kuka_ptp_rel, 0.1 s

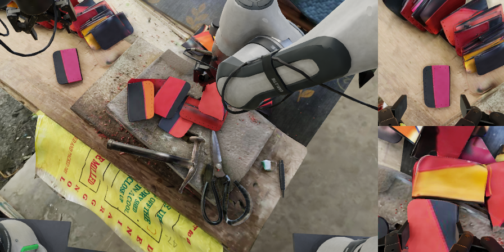R joints 1 20 32 -135 -15 153 56, 417 -81 70, -1 6 -100, -21 -98 -6, 67. L joints 20 13 -23 -131 8 143 -28, 528 349 125, 0 0 -100, 30 -95 0, 81. Camera -1 1 876, 37 -2 -93, 5 -100 4

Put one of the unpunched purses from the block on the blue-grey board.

R: PTP_REL {A1 -1.15, A2 -0.76, A3 -0.37, A4 0.45, A5 0.78, A6 -1.12, A7 -2.22}
R: GRIP(44.1)
L: GRIP(81.5)
